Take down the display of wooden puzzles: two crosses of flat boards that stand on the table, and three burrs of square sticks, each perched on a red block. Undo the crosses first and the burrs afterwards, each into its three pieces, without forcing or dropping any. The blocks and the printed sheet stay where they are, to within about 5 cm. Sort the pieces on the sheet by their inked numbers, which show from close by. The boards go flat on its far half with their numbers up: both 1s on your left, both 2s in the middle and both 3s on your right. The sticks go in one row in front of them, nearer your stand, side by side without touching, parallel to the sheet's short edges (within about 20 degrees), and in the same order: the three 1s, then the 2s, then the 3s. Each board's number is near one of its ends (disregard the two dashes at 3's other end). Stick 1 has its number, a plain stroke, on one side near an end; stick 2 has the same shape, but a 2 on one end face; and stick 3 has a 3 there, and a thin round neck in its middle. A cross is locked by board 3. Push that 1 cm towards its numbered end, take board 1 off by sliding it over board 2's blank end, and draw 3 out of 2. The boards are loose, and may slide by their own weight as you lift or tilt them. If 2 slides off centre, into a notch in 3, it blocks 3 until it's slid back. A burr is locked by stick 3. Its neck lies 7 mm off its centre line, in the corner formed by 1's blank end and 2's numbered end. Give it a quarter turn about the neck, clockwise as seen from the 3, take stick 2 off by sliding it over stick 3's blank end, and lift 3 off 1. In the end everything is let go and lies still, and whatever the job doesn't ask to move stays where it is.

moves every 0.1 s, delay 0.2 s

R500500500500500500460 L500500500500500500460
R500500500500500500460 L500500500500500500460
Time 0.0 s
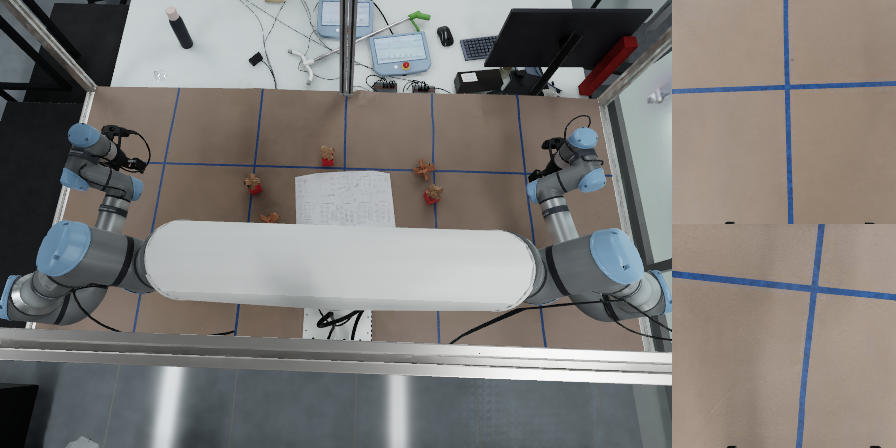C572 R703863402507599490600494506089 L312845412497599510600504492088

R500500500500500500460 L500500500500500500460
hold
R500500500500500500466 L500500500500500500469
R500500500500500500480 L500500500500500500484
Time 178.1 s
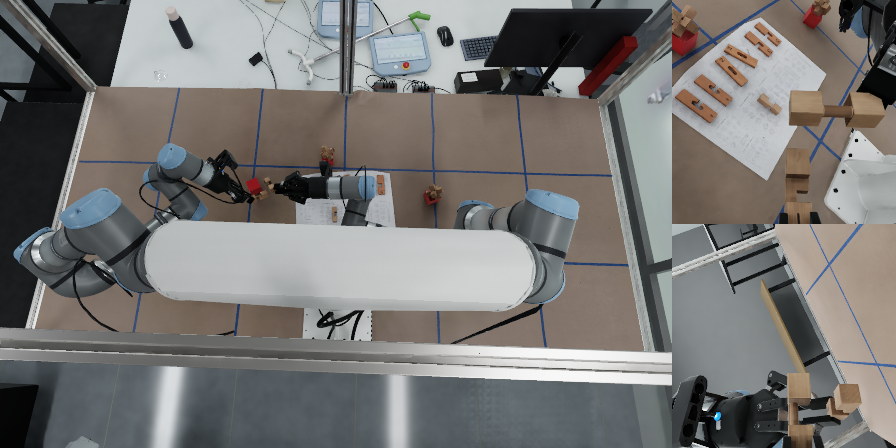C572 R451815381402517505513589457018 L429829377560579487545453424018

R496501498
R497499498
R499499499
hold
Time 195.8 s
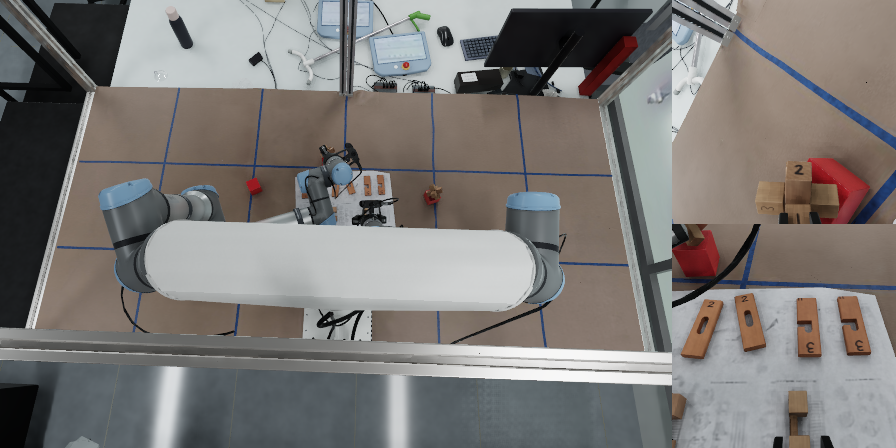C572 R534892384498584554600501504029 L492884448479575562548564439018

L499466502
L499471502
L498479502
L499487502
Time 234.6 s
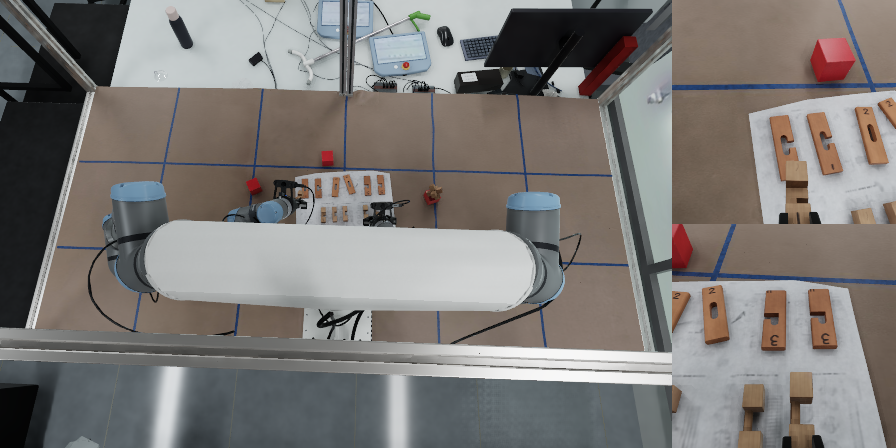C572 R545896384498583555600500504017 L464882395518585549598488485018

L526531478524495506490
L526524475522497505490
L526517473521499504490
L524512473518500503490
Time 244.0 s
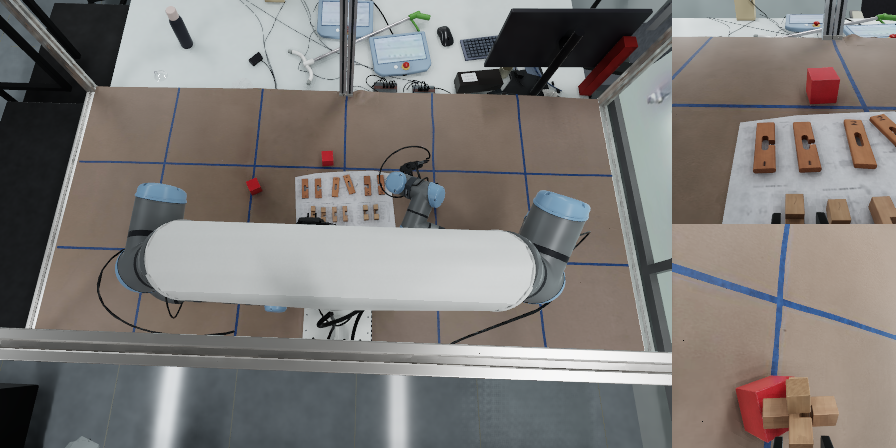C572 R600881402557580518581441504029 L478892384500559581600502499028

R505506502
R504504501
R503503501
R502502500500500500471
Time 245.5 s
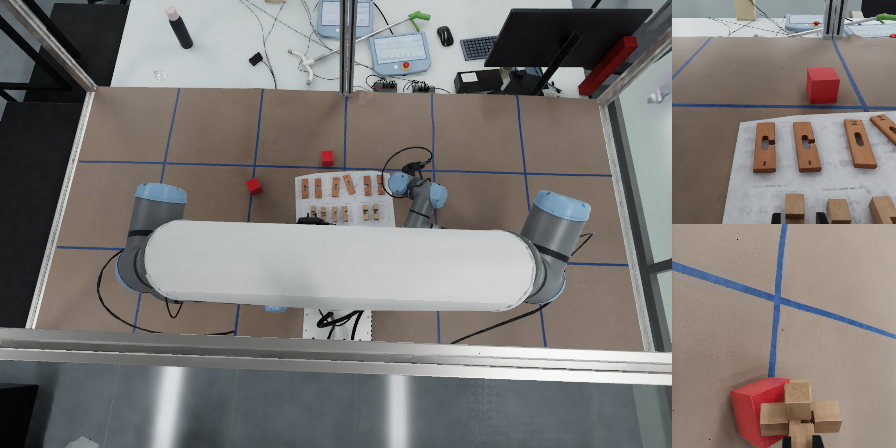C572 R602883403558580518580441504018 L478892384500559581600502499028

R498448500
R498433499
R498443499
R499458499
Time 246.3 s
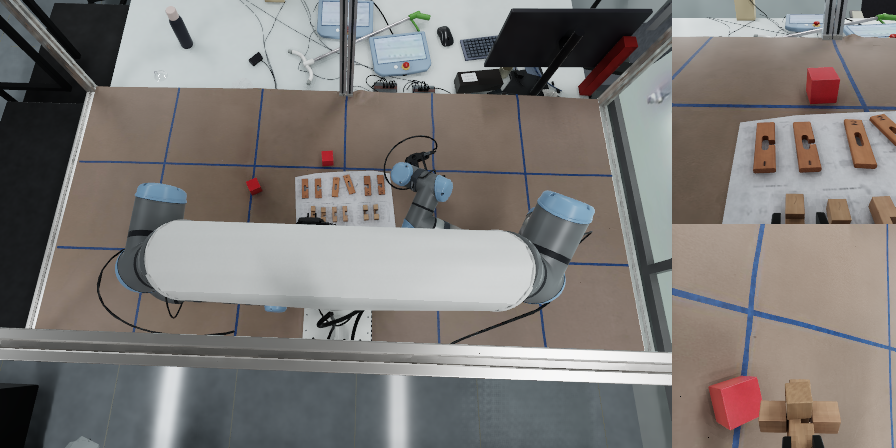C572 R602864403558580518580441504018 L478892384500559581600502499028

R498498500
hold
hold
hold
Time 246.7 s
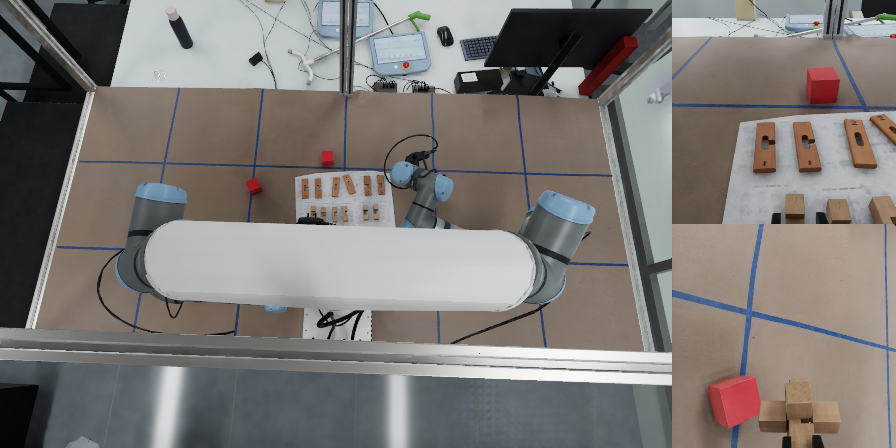C572 R602863403558580518581441504018 L478892384500559581600502499028

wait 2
R500501500
R497503501498498502490
R492505503497495504490
R486508506495491507490
R481510509493487509490
R475511512492482512490
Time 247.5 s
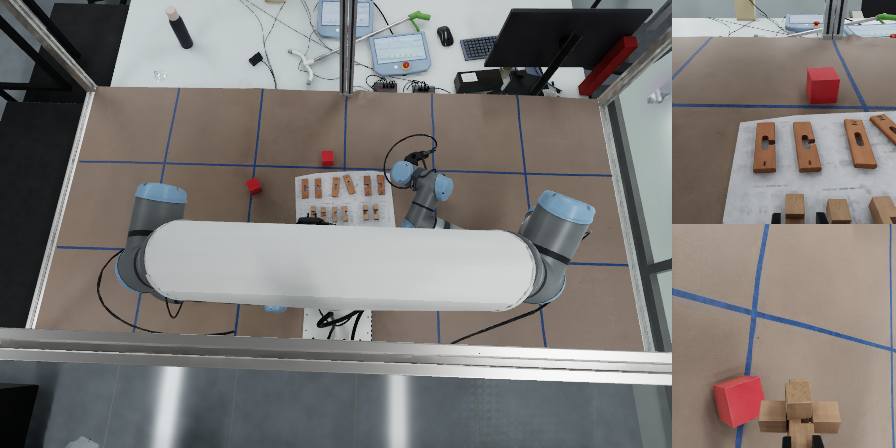C572 R600863403556581518581442506018 L478892384500559581600502499028

R468511514491478514490
R463510516490473516490
R457508518490468518490
R453504518491463520490
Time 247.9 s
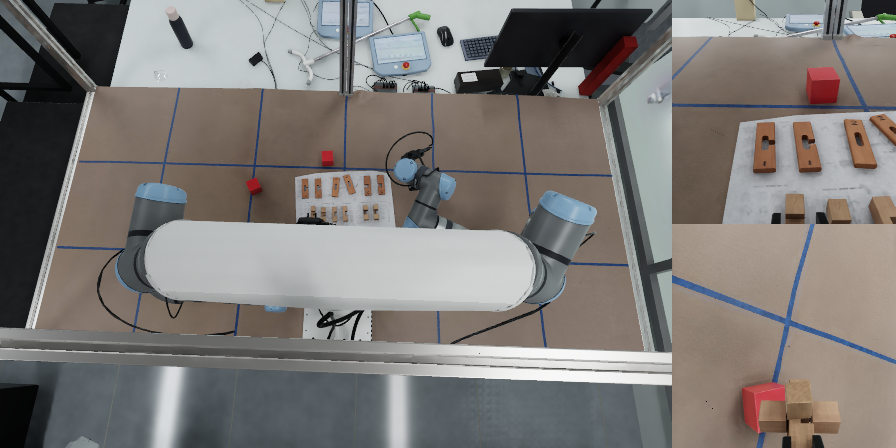C572 R595866406545587520585451521018 L478892384500559581600502499028

R449499519493458521490
R447494518495453521490
R446487516498449522490
R446480514501446521490
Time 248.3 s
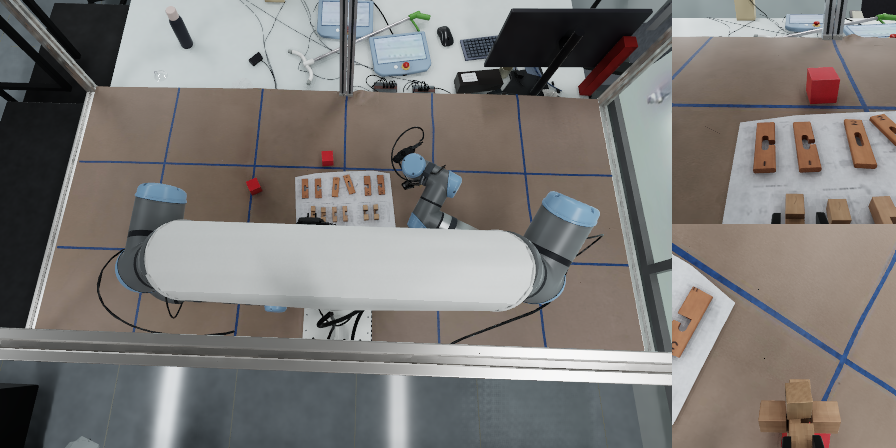C572 R584867410523594523581468548018 L478892384500559581600502499028

R447473510505443521490
R450467507509440520490
R454461502513439520490
R459456497517438519490
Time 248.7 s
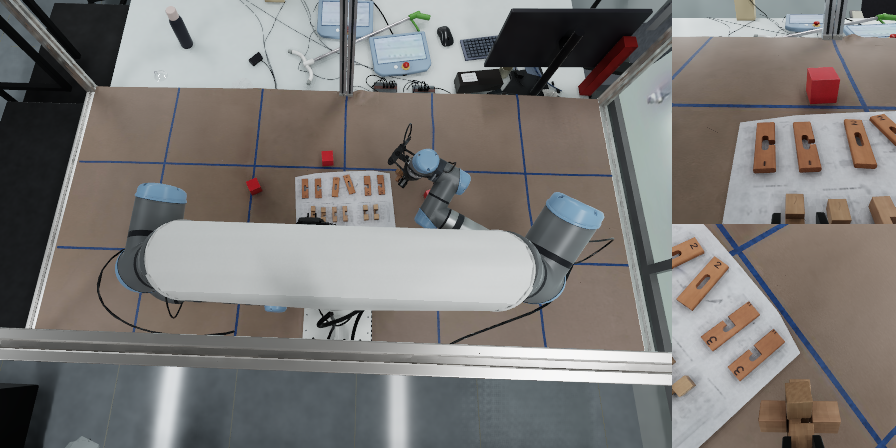C572 R572864414498596527562480576018 L478892384500559581600502499028

R465452492521438518490
R471449487524439517490
R477448482527440516490
R484448478530443514490
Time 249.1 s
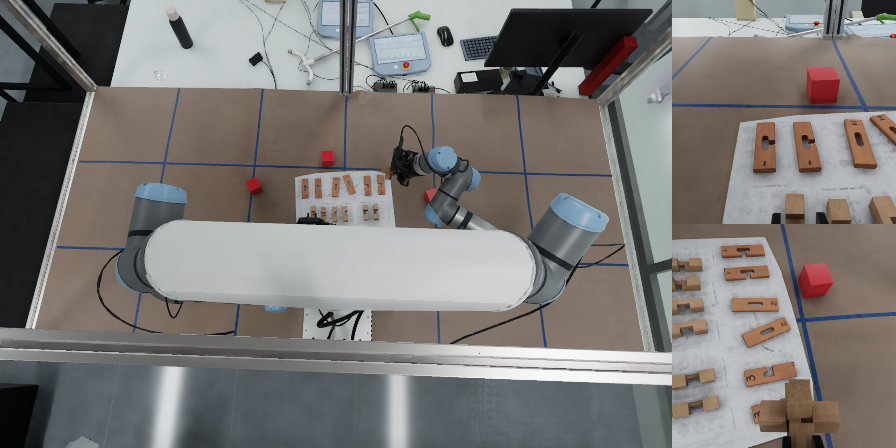C572 R559853415464589529515475596018 L478892384500559581600502499028

R490450474532446513490
R496452472533449513490
R501456470532453512490
R504460470531457511490
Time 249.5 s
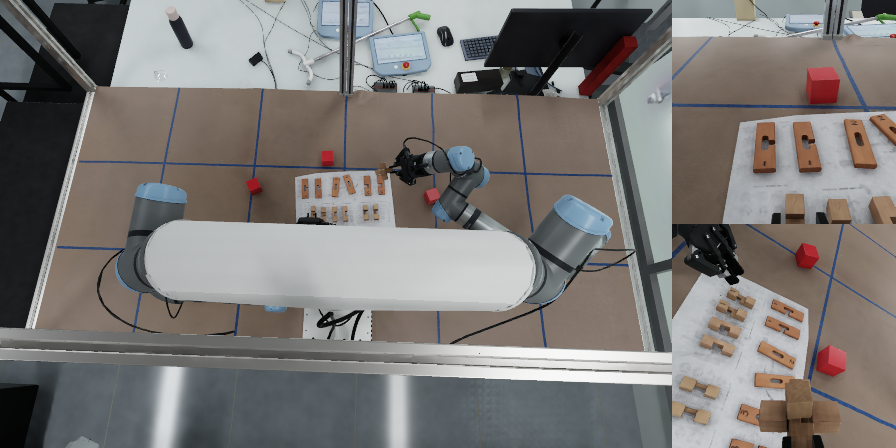C572 R554841410441576525474452584018 L478892384500559581600502499028

R507465471529462509490
R509470473527467508490
R509476477523473507490
R509481481519479506490
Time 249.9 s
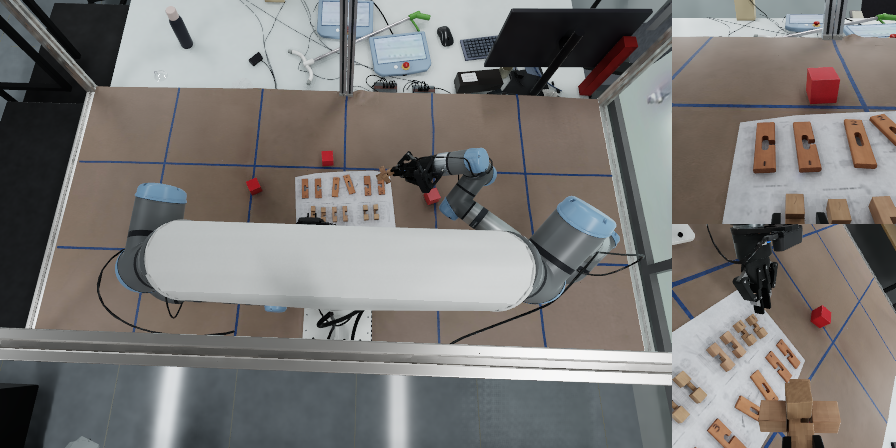C572 R554831403426565519453431555018 L478892384500559581600502499028

R507487486514485504490
R505492491509490502490
R503495495505495501490
R502498498502497501490
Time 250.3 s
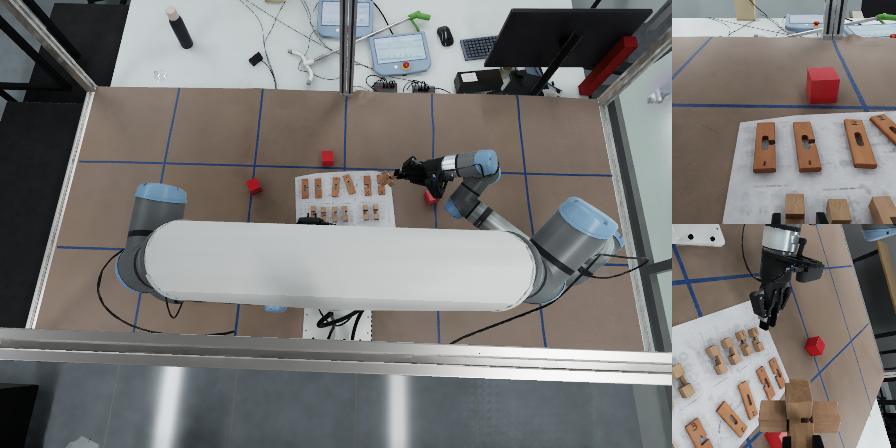C572 R556826398420558515448421532018 L478892384500559581600502499028

R502499499
hold
hold
L501500501
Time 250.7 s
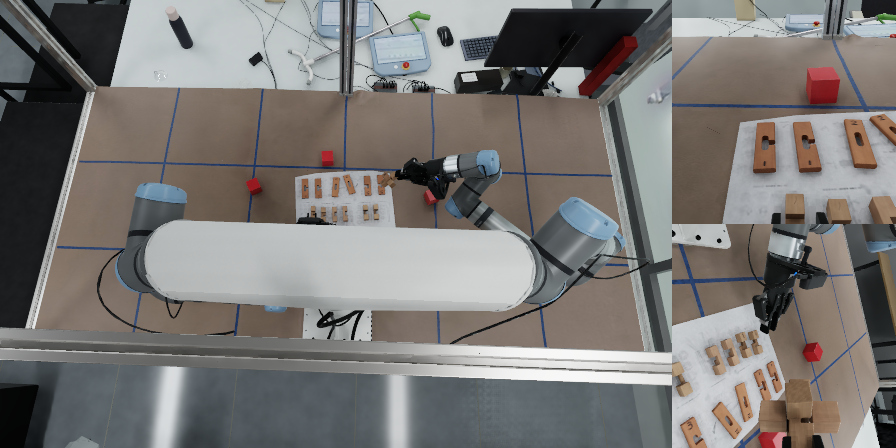C572 R556825397419557513448420528018 L478892384500559581600502499028

L504501503497500499500
L509501508494501497500
L516500513490502494500
L525498518486504491500
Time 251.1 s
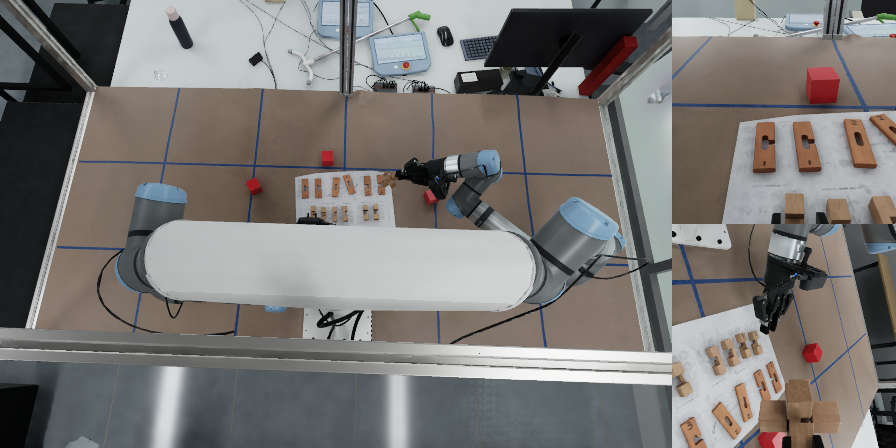C572 R556825397419557513448419528018 L479892384500560580600502498028

L536494521483506488500
L547487524480510485500
L559476526479515483500
L569463526480520480500
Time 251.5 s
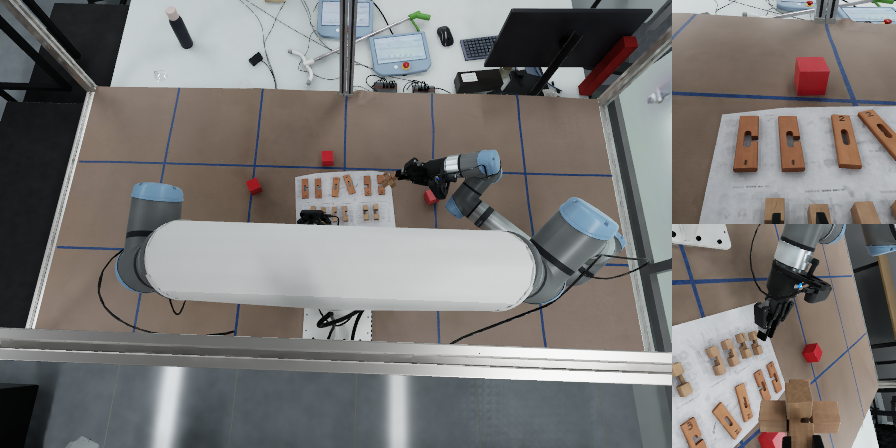C572 R557825397419557513448419528018 L484892387506568573600495496028

L576448525482526478500
L581432523486532476500
L581417519490537475500
L578403514495541474500
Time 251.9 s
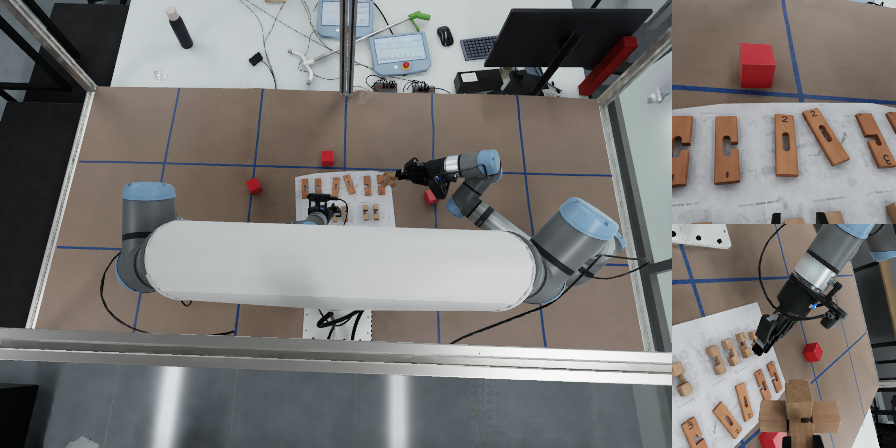C572 R557825397419557513448420528018 L500884393527577558596479484028

L570393508500543474500
L560387501504545475500
L548387495508544477500
L536391489511542479500
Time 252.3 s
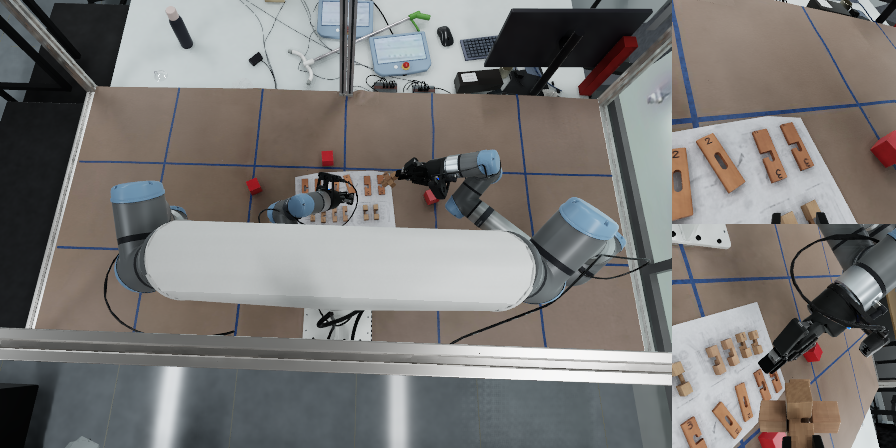C572 R556825397419557513448419528018 L519863396558572538580458458028

L525400486513539481500
L516414484514534484500
L509430485513528487500
L504449488510520491500
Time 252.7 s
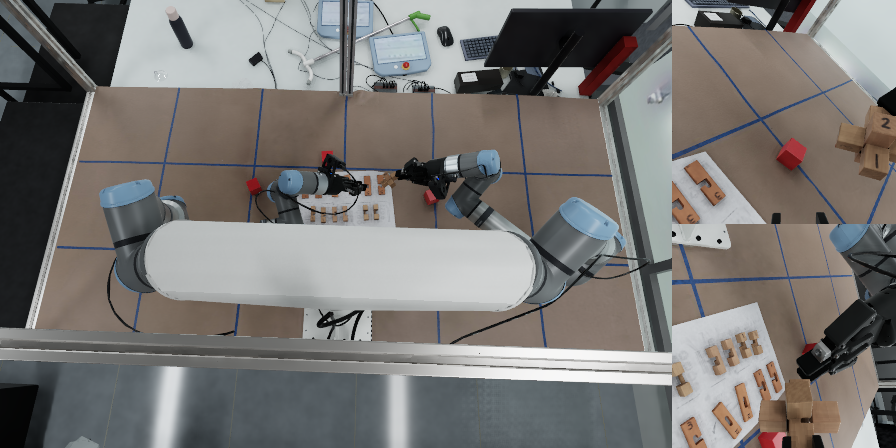C572 R556825397419557513448419528018 L529837394580557518552449431028

L502468492507513494500
L501481495504508497500
L500490498502504498500
L500495499
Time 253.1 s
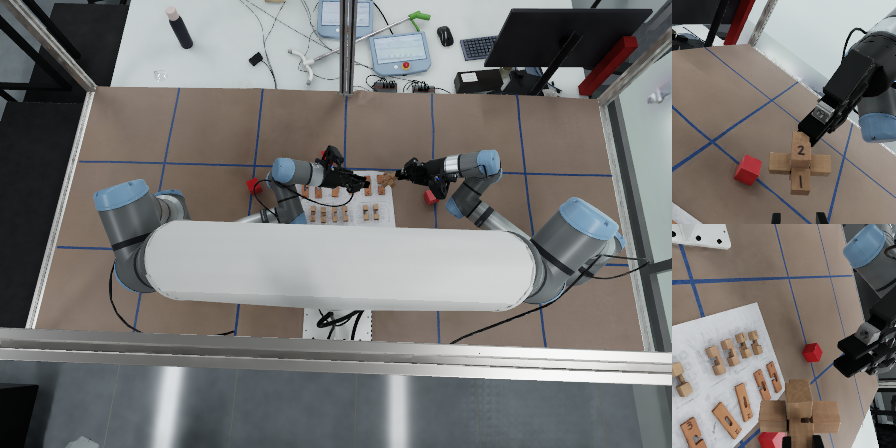C572 R556825397419557513448419528018 L530824390587548506533451419028

L500497500
hold
hold
hold
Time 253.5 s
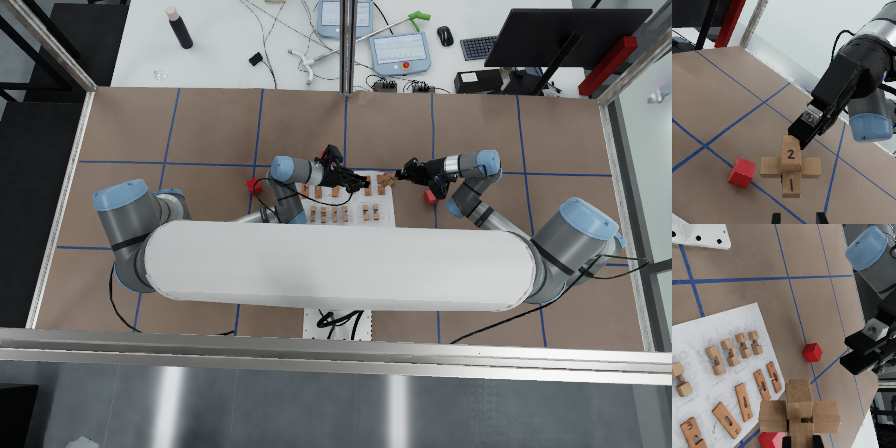C572 R556825397419557513448419528018 L530822390588547505530452418028

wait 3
L505504501
L510507502
L515509502
L518511502500500501500
L519511501
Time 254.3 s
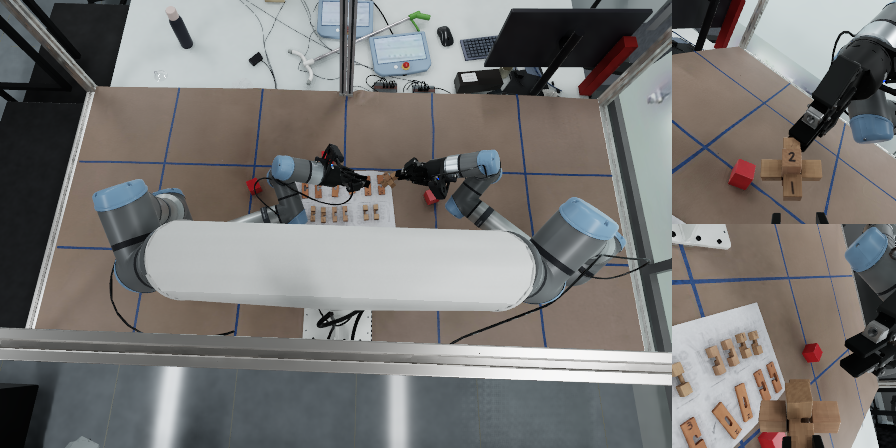C572 R556825397419557513448419528018 L531822391588547505530452417028

L518510501
L517510501
L516509501
L514508501
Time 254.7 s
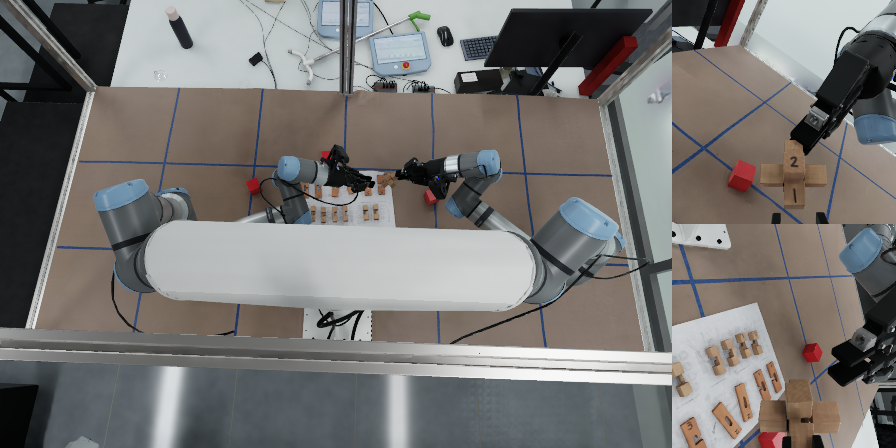C572 R556825397419557513448419528018 L535825391588548505530452417028

L513507501
L512507500
L511506500
L510506500
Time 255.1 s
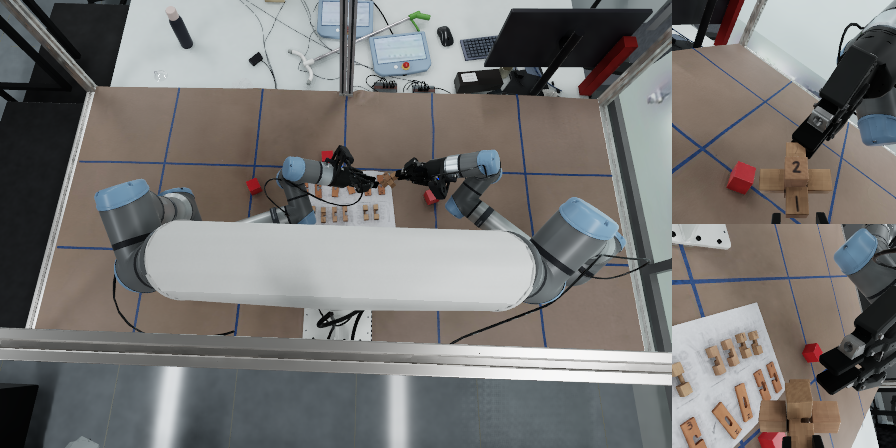C572 R556825397419557513448419528018 L539827391588548505530452417028

L509505499
L508505499
L507504499
L506504499
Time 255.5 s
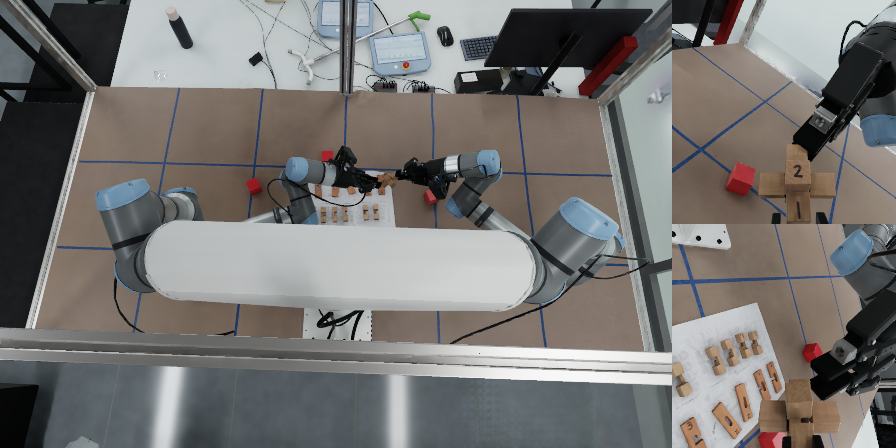C572 R556825397419557513448419528018 L541828392588548505530452417028

L506504499
L506503499
L505503499
L505503499
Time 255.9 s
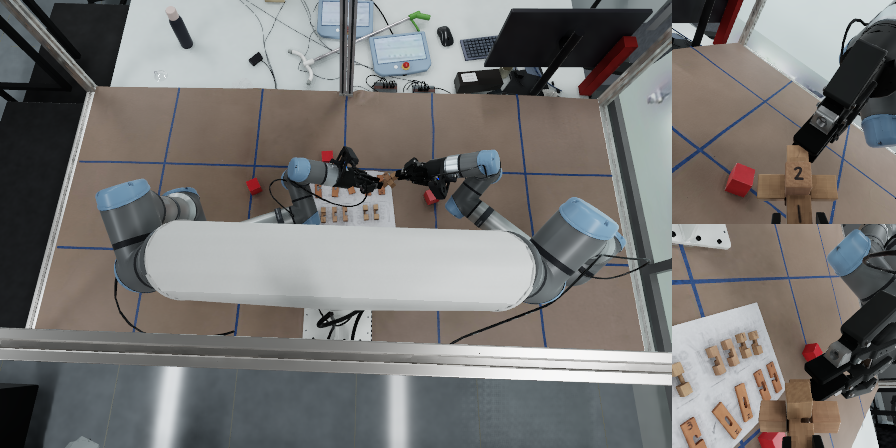C572 R556825397419557513448419528018 L542829392588548505530452417028

L504503499
L504502499
L504502499
L504502499
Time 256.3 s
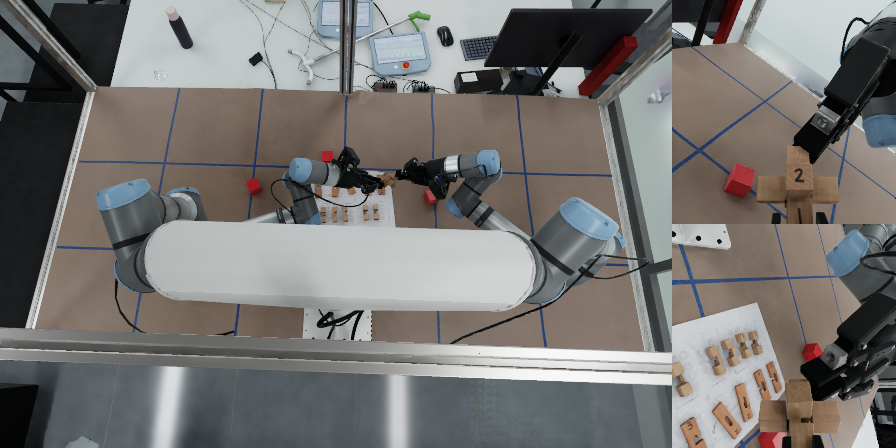C572 R556825397419557513448419528018 L544829392588548505530452417028

L504502499
L504502499
L504502499
L503502499
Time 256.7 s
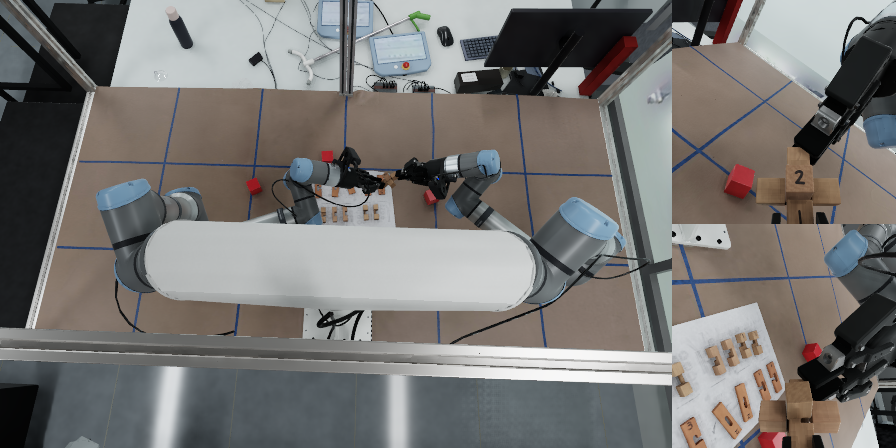C572 R556825397419557513448419528018 L544830392588548505530452417028

L503502498
L502502498
L502501498
L501501498500499500472
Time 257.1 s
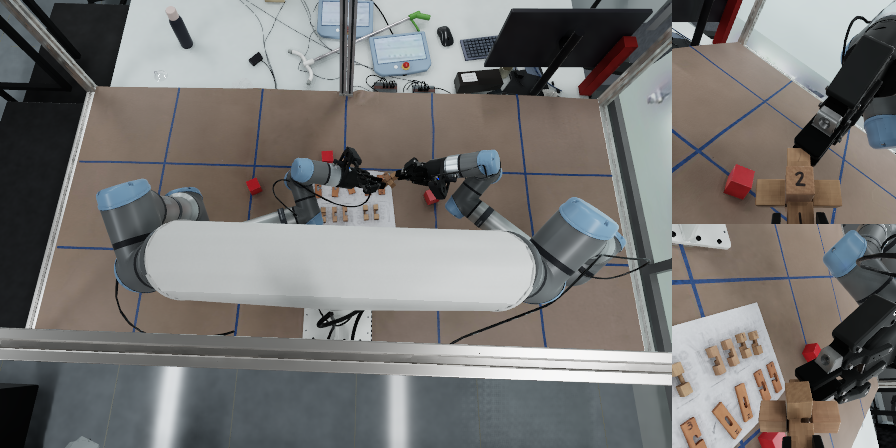C572 R556825397419557513448419528018 L545830392588548505530452417028

L501500499500499500472
L500500499500499500472
hold
L499499499500500500482
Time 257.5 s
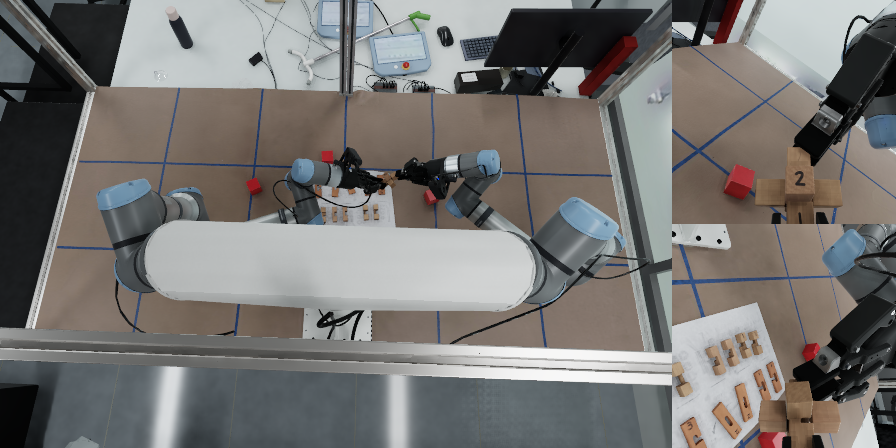C572 R556825397419557513448419528018 L545830392588548505531453418023

L499499499500500500482
L499499499500501500482
hold
R500500500500500500514
R500500500500500500513
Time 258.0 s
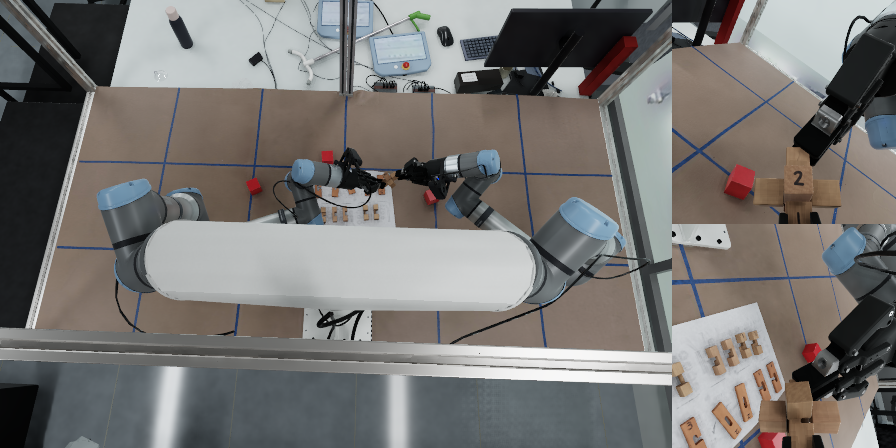C572 R556825397419557513448419528018 L545830392588548506531453418018

R501499501500500500513
R501499501500501499513
R504497500500501499509
R507495500
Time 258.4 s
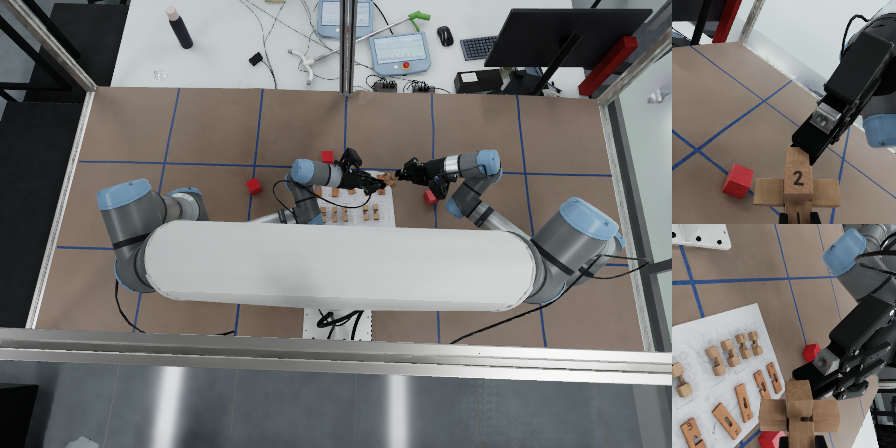C572 R556825397419557513448419528026 L545830391588548505530452417018

R513490498
R518487498
R526481496
R532477495
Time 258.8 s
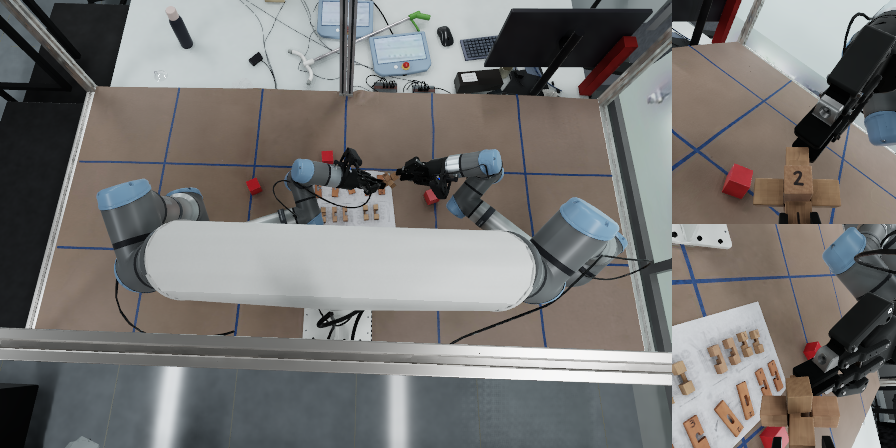C572 R558824397420558514447420528031 L545830391588548505530452417018

R526480496
R519485497
R511491498
R506495499
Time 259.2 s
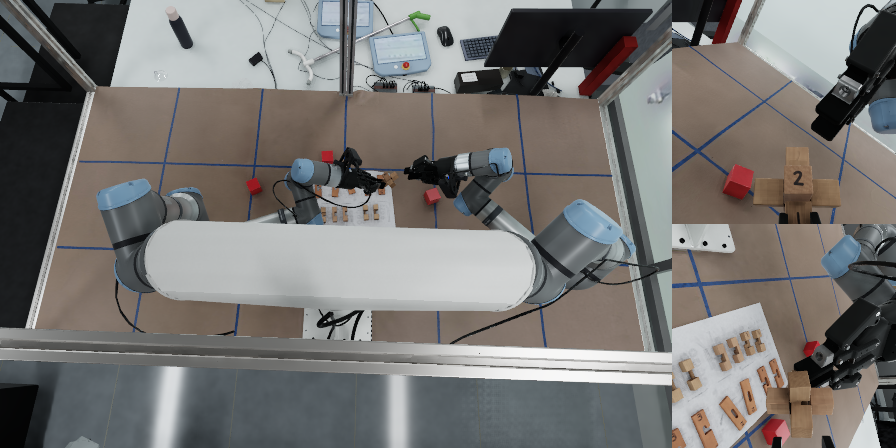C572 R564820396420558514447420528031 L545830391588548505530453417018

R503497499
hold
hold
hold
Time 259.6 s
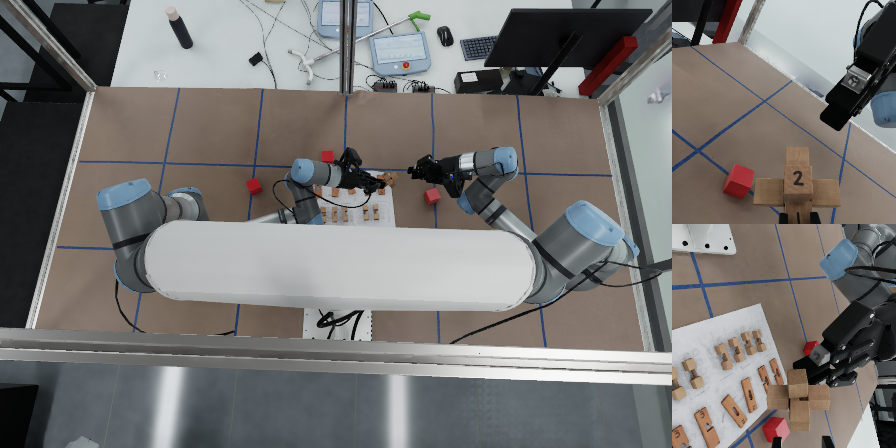C572 R567818396420558514447420528031 L545830391588548505530453417018

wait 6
L499501500499500501490
L496504501499499503490
L492508503497499506490
L486511504496498510490
L478516506494498514490
